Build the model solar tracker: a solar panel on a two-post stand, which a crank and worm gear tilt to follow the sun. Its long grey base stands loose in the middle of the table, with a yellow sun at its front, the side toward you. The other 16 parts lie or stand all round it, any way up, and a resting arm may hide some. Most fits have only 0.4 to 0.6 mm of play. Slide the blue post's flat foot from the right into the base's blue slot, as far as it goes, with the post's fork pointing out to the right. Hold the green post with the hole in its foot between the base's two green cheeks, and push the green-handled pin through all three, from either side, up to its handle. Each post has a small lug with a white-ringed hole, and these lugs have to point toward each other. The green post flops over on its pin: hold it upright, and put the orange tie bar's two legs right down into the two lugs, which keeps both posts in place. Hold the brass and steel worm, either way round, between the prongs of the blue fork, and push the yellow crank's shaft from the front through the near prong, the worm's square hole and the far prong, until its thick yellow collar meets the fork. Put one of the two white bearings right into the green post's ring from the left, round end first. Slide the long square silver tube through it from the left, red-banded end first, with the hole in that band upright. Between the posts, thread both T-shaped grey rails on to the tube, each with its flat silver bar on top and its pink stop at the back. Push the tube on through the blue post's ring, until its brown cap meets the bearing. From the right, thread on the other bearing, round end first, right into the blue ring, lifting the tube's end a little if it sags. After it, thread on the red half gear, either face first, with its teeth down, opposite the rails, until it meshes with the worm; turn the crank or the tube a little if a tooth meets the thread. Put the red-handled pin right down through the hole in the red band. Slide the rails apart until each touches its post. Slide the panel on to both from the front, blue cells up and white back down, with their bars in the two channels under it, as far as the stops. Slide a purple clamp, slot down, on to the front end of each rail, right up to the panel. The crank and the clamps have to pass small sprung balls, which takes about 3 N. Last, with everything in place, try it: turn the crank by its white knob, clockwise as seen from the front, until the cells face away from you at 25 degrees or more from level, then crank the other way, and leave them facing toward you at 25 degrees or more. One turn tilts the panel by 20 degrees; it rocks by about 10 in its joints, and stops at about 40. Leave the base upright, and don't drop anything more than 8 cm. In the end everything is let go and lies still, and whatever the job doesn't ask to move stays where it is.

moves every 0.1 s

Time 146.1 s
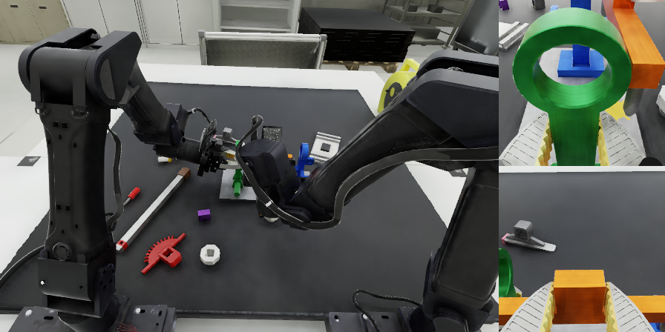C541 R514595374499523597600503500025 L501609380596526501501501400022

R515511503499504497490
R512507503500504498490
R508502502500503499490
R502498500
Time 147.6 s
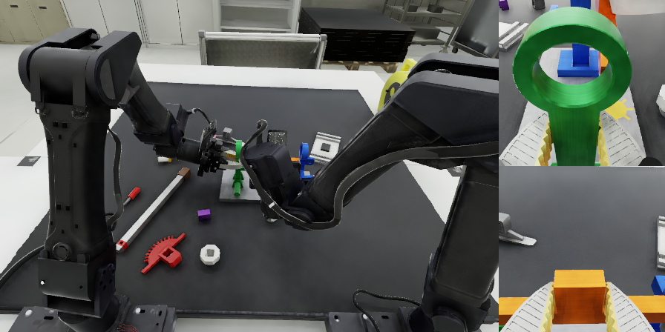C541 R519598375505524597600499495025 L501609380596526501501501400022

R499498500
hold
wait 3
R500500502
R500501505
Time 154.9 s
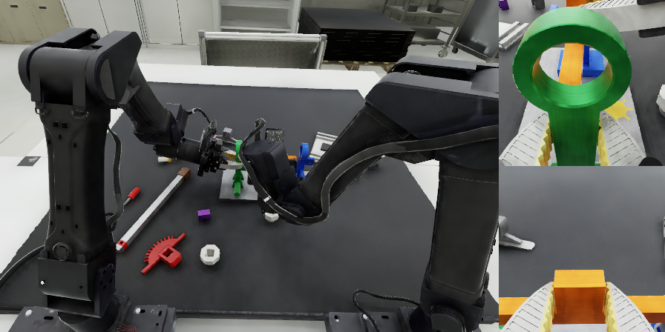C541 R518601380505524597600500495025 L501609380596526501501501400022

R499490498499497501490
R500490499
R501490499
R502492499
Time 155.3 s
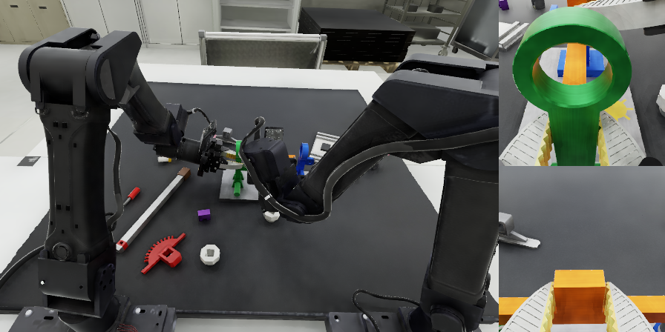C541 R517600380503525597600500497025 L501609380596526501501501400022

R502493499
R502494499
R502498499
R503501499
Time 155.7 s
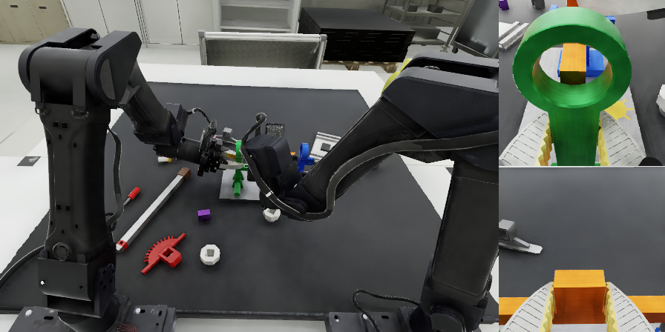C541 R517598380503524597600501497025 L501609380596526501501501400022

R502502499
R502502499
R502502498
R502502499
R501502499
hold
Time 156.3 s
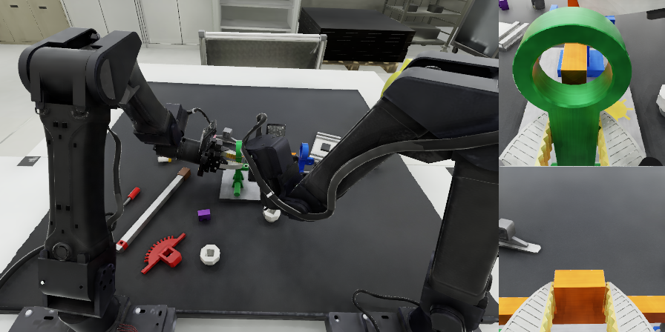C541 R518598380503525597600501497025 L501609380596526501501501400022

hold
R501503499
R501504499
R502506499499501500490
R502506500
R501505500
R501505500
R501505500
R501505500
R501505500
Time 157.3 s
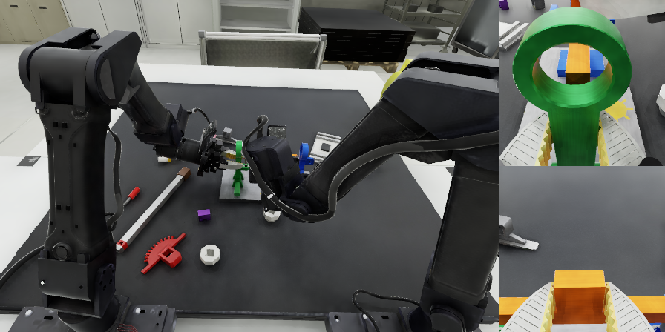C541 R518599380503525597600501497025 L501609380596526501501501400022

R501505500
R501505500
R501505500
R500503500
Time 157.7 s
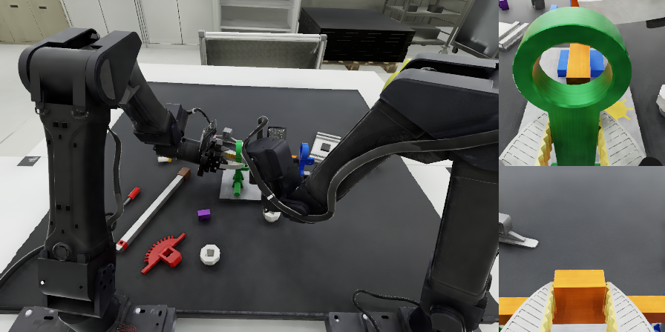C541 R518600380503526597600501497025 L501609380596526501501501400022

hold
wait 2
R499500500
hold
R498501500
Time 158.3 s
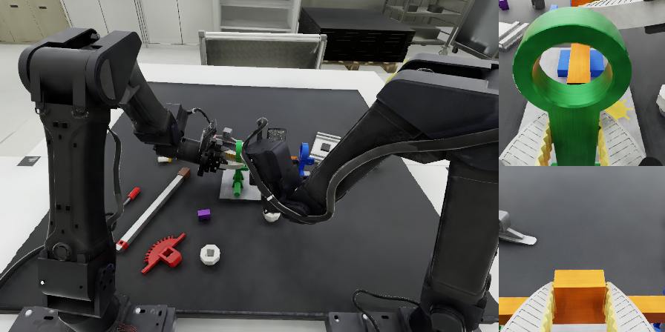C541 R519601380504526596600500496025 L501609380596526501501501400022

R498501500
R498502500
R497503500
R497503500
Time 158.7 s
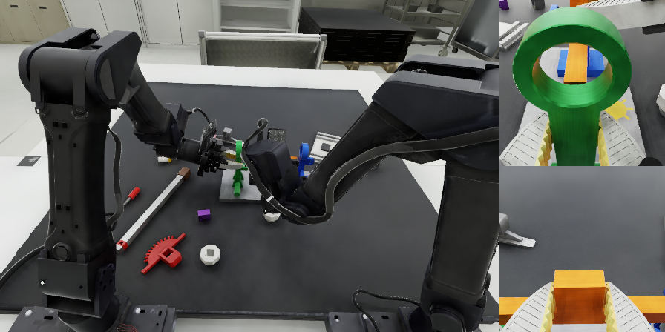C541 R519601380504525597600501495025 L501609380596526501501501400022

R497503499
R497503499
R498503499
R498503499
R498503499
R498503499
R498502499
R498502500
R499502500
R499502500
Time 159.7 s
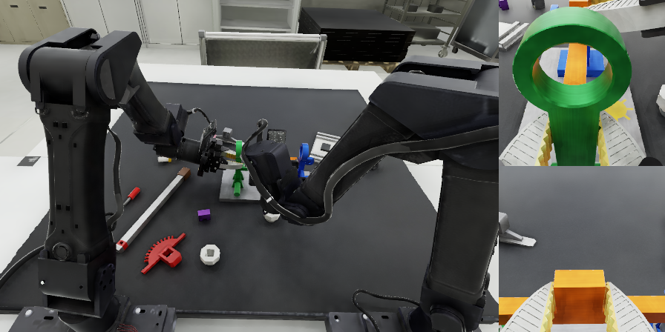C541 R519602380504525597600501495025 L501609380596526501501501400022

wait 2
R499503500
R499506501
R499506500
R500508500
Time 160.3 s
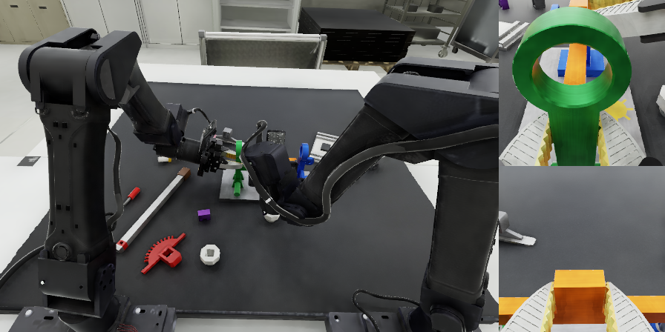C541 R518602380504525597600501495025 L501609380596527502501500400022

R500511500
R500512500
R499514499
R500500500500500500490
